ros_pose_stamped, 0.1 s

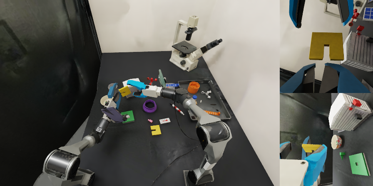R 460 58 245, 45 86 -25, -2 -27 -96, 91. L 439 131 211, 92 -37 11, -1 -30 -95, 63. Camera -112 -6 858, 66 1 -75, 1 -100 -1
right_pose: {position: {x: 0.4596, y: 0.0584, z: 0.2448}, orientation: {x: -0.777, y: 0.146, z: -0.178, w: 0.586}}
right_gripper: {position: 0.0912}
left_pose: {position: {x: 0.4393, y: 0.1306, z: 0.2111}, orientation: {x: -0.448, y: 0.495, z: -0.670, w: 0.324}}
left_gripper: {position: 0.0633}

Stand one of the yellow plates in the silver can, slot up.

right_pose: {position: {x: 0.4506, y: 0.0439, z: 0.2412}, orientation: {x: -0.782, y: 0.147, z: -0.173, w: 0.580}}
right_gripper: {position: 0.0920}
left_gripper: {position: 0.0549}
